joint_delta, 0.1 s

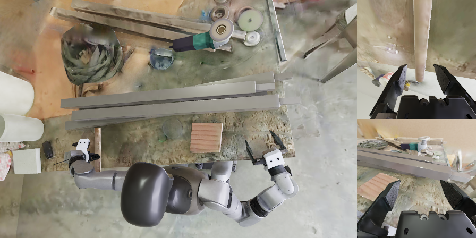R joints 22 -21 -67 -36 30 42 74, 169 -273 147, 87 40 -28, 41 -91 -2, 82. L joints -28 111 -81 37 -75 30 -45, 51 515 61, -8 24 -97, 10 -96 -25, 55. Camera 154 -205 857, 11 31 -94, 4 -95 -31

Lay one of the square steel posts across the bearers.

R458428573503457495480500 L477550572382599532497501
